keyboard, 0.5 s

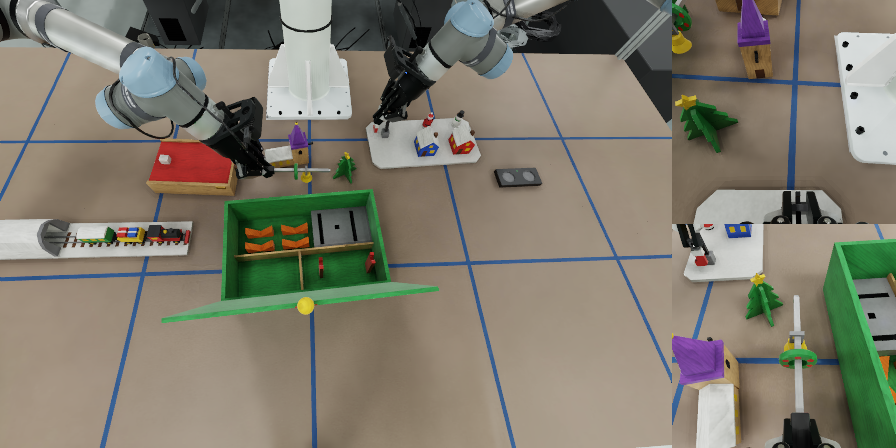R -138 606 417, 47 88 3, 5 0 -100, 17. L 150 623 615, -50 87 -5, -11 0 99, 16. Camera 707, 4 91 42, 100 -5 0

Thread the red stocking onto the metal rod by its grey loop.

R> x16 L> a2 r9 s1 x16
